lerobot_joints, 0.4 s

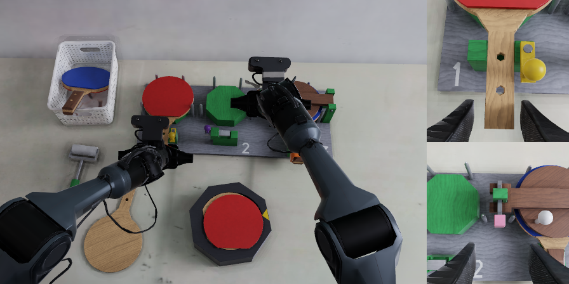R joints 22 120 -102 -15 50 29, 505 -147 161, 51 -1 -86, 0 -100 1, 45. L joints -33 120 -73 38 27 -65, 428 95 54, 54 0 -84, -1 -100 -1, 43. Camera -2 -50 946, 46 2 -89, 4 -100 0
{"right_j1.pos": 22.2, "right_j2.pos": 120.2, "right_j3.pos": -101.9, "right_j4.pos": -14.8, "right_j5.pos": 49.7, "right_j6.pos": 29.0, "right_grip.pos": 45, "left_j1.pos": -33.5, "left_j2.pos": 120.2, "left_j3.pos": -72.8, "left_j4.pos": 38.4, "left_j5.pos": 26.9, "left_j6.pos": -64.7, "left_grip.pos": 43}

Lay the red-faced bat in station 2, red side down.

{"right_j1.pos": 22.2, "right_j2.pos": 120.2, "right_j3.pos": -101.9, "right_j4.pos": -14.8, "right_j5.pos": 49.7, "right_j6.pos": 29.0, "right_grip.pos": 46, "left_j1.pos": -33.3, "left_j2.pos": 119.8, "left_j3.pos": -72.6, "left_j4.pos": 38.3, "left_j5.pos": 26.5, "left_j6.pos": -64.3, "left_grip.pos": 44}
